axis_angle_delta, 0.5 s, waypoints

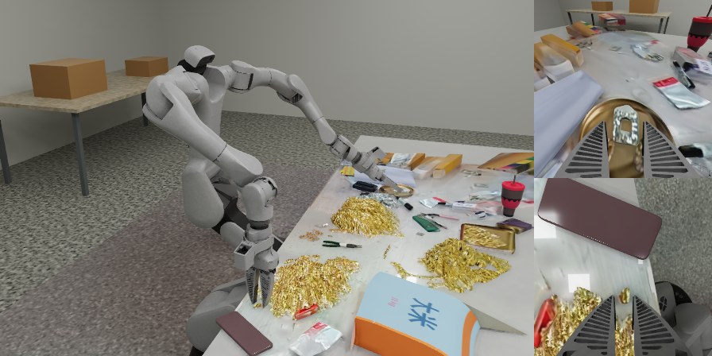R 126 -467 17, 0 0 -100, -97 23 0, 29. L 408 570 27, 72 35 -60, 44 -90 1, 59. Base. Camera 557 -1637 849, -31 89 -34, 94 33 0

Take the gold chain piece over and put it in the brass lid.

right position: 0.0 0.0 -0.2; gripper: 2.5
left position: 0.0 0.0 0.0; gripper: 6.0
base: 0.0 0.0 0.0
